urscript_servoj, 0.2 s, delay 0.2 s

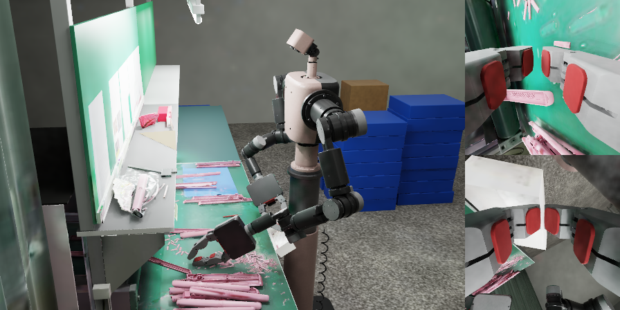R joints -97 106 -143 85 30 -72 -32, 108 88 15, -33 69 -65, -87 4 48, 9. L joints -77 -65 143 -80 78 34 -15, 528 290 19, 82 -18 -54, -51 20 -84, 22. Camera 533 1834 1027, -10 -93 -34, -99 11 0
servoj([-1.6981, 1.8440, -2.4913, 1.4770, 0.5316, -1.2562, -0.5650]) # right
rq_move(233) # right
servoj([-1.3493, -1.1391, 2.5013, -1.4047, 1.3659, 0.5987, -0.2608]) # left
rq_move(201) # left

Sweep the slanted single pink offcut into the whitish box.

rq_move(234) # right
servoj([-1.3475, -1.1883, 2.5364, -1.4037, 1.3448, 0.6630, -0.2065]) # left
